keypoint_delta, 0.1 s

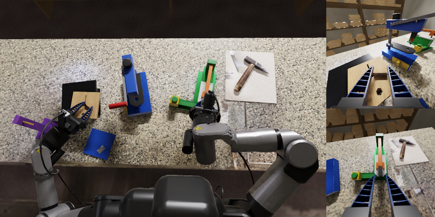R 144 900 282, 15 69 71, 98 1 -21, 31. L -395 947 293, 53 25 81, 84 0 -55, 40. Camera 1083, -4 96 28, 100 4 0

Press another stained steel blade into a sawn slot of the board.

R500500500496500501505500499 L498496498503500497495500502
